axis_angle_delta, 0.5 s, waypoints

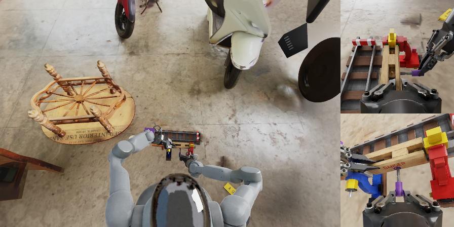R 425 -53 81, 51 33 -79, -7 -90 -42, 15. L 489 -13 112, -3 -71 -70, -100 5 -1, 11. Camera 46 17 1541, 47 1 -88, 0 -100 -1

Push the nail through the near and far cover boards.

right position: 0.8 0.1 0.0; rotation: 0.69 0.66 0.31 0.3; gripper: 0.0
left position: -0.2 -0.1 -0.1; rotation: 0.32 0.88 -0.36 0.2; gripper: 0.0
